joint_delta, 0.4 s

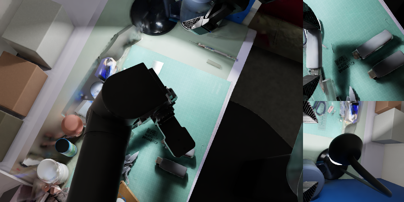R joints 36 -11 -7 -159 -15 82 -3, 272 -243 200, 57 4 -82, 12 -99 4, 105. L joints -51 20 -93 -88 -63 -44 -63, 267 -3 50, 4 -3 -100, 54 84 0, 86. Camera 197 142 878, 9 -21 -97, -91 -40 0

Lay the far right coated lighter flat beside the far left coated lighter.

L471482444463430405562494
